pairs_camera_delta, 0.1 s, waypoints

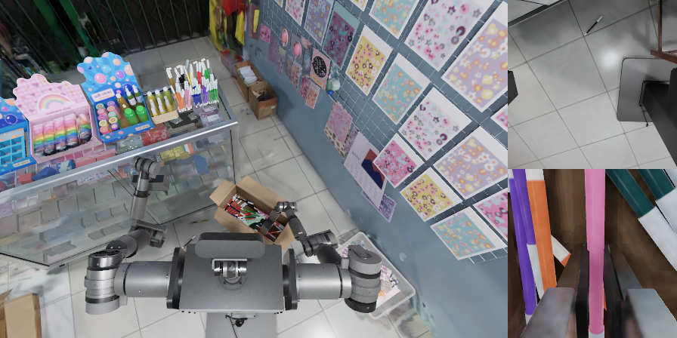R 70 384 1687, -23 60 76, 55 -57 61, 6. L -489 122 1372, -3 50 87, 100 -1 3, 80. Camera 1101, 2 -48 -88

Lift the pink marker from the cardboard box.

R: position x=+1 y=+1 z=-6 rotation rx=-0.3 ry=+0.4 rz=-0.1 grip=-6 | L: position x=+6 y=-2 z=+1 rotation rx=+0.1 ry=+0.0 rz=+0.0
